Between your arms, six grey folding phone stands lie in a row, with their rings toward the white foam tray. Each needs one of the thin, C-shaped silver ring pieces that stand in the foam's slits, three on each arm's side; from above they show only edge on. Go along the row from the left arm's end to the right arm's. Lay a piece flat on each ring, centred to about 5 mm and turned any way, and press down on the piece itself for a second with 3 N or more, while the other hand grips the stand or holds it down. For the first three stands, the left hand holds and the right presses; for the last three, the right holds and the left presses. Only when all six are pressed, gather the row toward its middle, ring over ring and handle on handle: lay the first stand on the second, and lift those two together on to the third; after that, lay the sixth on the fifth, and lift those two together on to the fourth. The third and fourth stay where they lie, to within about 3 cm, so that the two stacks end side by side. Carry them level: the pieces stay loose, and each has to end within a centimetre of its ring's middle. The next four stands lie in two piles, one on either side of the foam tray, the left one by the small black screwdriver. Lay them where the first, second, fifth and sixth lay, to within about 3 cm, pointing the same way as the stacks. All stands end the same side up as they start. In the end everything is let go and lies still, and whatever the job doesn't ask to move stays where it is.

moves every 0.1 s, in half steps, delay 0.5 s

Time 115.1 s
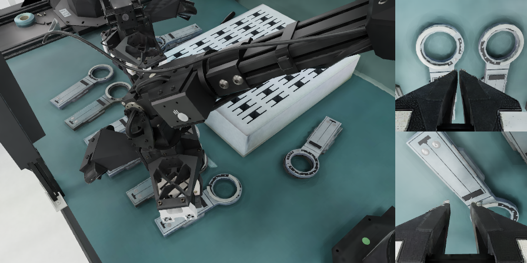C550 R496622314520597487497514599017 L474612365512599490564485425000

R491504498501492508500 L595486402480500484500
R494500498 L572492427484500488500
R496498499 L552494447489500489500
R496494499 L535490469491500493500
R496494499 L520486480494500495500
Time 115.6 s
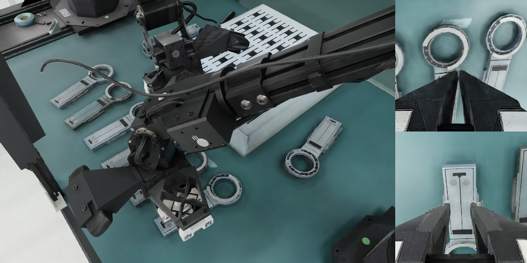C550 R488624310503600494448507585017 L496613338521595478563470428000

R496494499 L516476490494500495500
R494496501 L512476494495500496500
R496496499 L514472496495500496500
R497494500 L514472496495500496500
R497496500 L514474496494500495500
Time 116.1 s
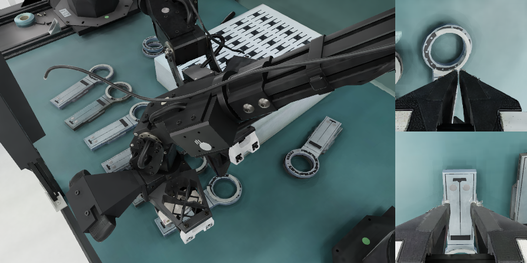C550 R488625310502600494446506584017 L507617325526592472561462430000

L510478497495500496500
L507482498
L506482499
L503484500
L501486498
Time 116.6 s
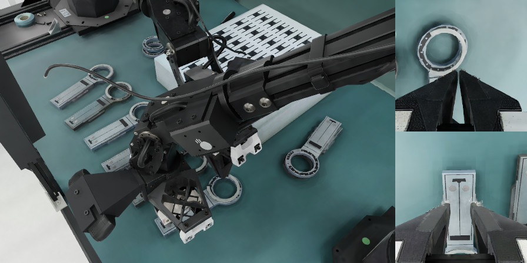C550 R488624310501600494446506584017 L507617325526592471561461431000

L500488497
L498490499
L500492500
L500496500
hold
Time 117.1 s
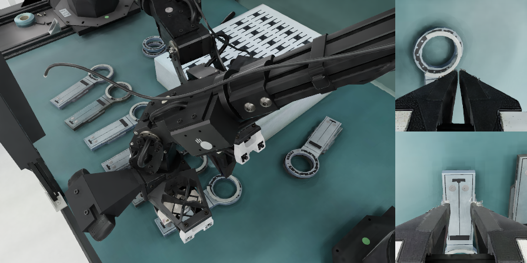C550 R487624310501600494446505584017 L508616325527592471560460431000

hold
hold
R501504498 L503512505
R498508499 L508520509
R500516497 L516540518
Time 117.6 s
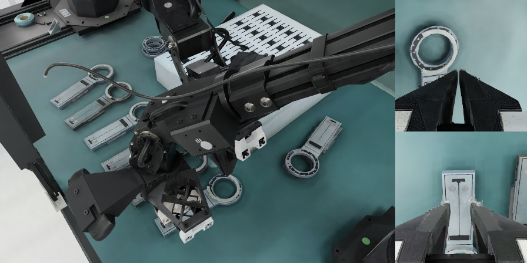C550 R487624310500600494446505584017 L509614324528591470560459431000

R499524494 L524552524
R504526495 L523554523
R507524495 L518550519
R507518498 L507544511
R507516498 L498544506
R507512498 L492544507
R507512498 L490548510
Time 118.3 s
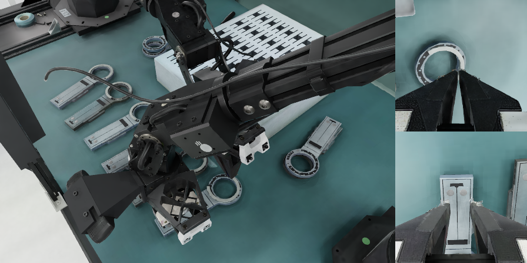C550 R486625310499600494445504584017 L512620327528591469559458431000

R504508498 L491542508
R503504500 L494532508
R504504498 L495528506
R504504498 L496524505
R501504498 L496524505
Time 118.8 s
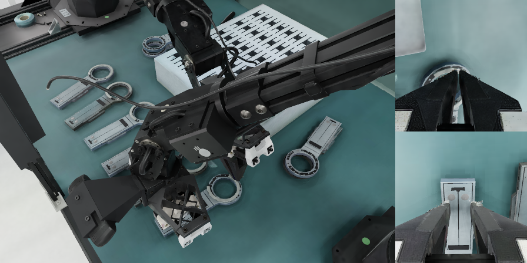C550 R487627310499600494445504584017 L514625328529590468559457432000

R504504498 L495524506
R504504498 L496522505
R504504498 L496522505
R504504498 L495524506
R504504498 L495522506
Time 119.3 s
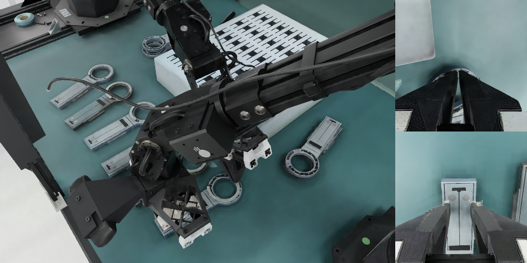C550 R487627310500600494445505584017 L513627329529590468559457432000

R504504498 L496520505
R504506498 L496520505
R504504498 L496520505
R504504498 L496518505
R504504498 L496518505
R504504498 L496520505
R504504498 L496520505
R504504498 L496518505
R504504498 L496520505
R504504498 L496518505
R504504498 L496520505
R504504498 L495524506
R504504498 L495526506
R504504498 L495526506
R504506498 L494526508
R503504500 L494526508
R503504500 L495524506
R504504498 L497524508
R504504498 L494526508
R504504498 L494524508
R503504500 L494526508
R504504498 L494522508
R503504500 L494526508
R503504500 L493524505
R504504498 L495524506
R504506498 L494524508
R504504498 L495526509
R504504498 L494526508
R504504498 L494522508
R501504498 L494524508
R504504498 L494524508
R504504498 L495520506
R502504497 L495514506
R501498498 L498500503
R501490498 L500484500
R501474498 L493464502505498504500
R500456500 L486446504502498504500
R490444503 L458440521504494508500
R485440506 L436430536504490511500
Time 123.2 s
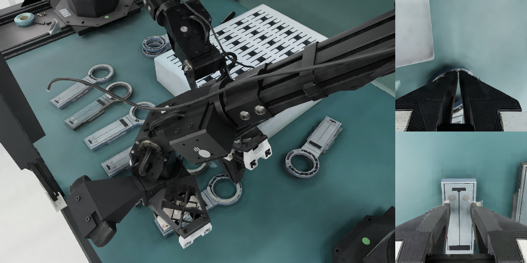C550 R487627310500600494446505584017 L513627328529590468559457432000

R483456505 L403446559508488516500
R486468504 L374462569511488519500
R486476504502504504500 L362472575511488519500
R486480504502508504500 L361478579512488517500
R491480505502528507500 L365480582512488514500
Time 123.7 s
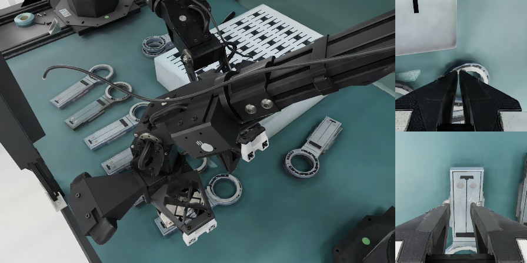C550 R489623309503600493446508584017 L510623334524594476564466432000

R492482507502546507500 L366484583512490514500
R497480510503572505500 L366486583510492513500
R501482511502592504500 L366490586510492510500
R504480514502602504500 L366490586508494509500
R509482515502606504500 L367494589509496507500
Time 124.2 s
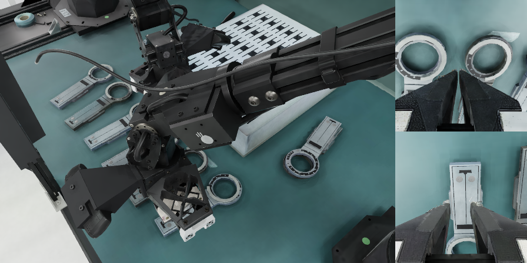C550 R489621309503600493450508586017 L485617351513598487576482437000

R509482517502608504500 L370496588509500507500
R512484517500608503500 L370500588509504507500
R510484516500606503500 L391508574508504506500
R510484516502606501500 L409516564508504503500
R512484514503606502500 L441520543506504502500
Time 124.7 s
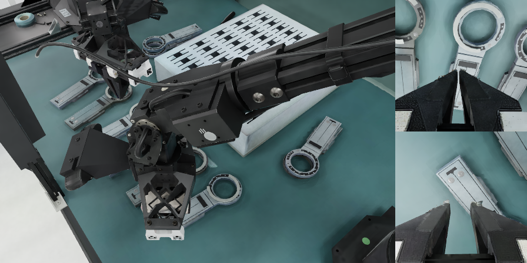C550 R488619310498600494513506599017 L457614370506600496582492443000

R512484517503606502500 L465522526
R514484518503606502500 L482518514
R512484520503606502500 L490512510
R512486517502606501500 L491508505
R512488517502606501500 L491508505
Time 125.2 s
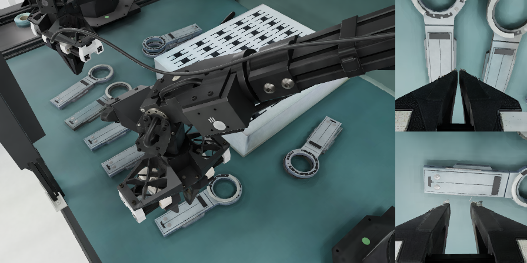C550 R491618313494600499584505554017 L434614386503600499581498441000

R513490515502604501500 L491508505
R512490517503600502500 L491508505
R512498514503578502500 L493506505
R509502515502558501500 L496506505
R509504512502532501500 L499506504
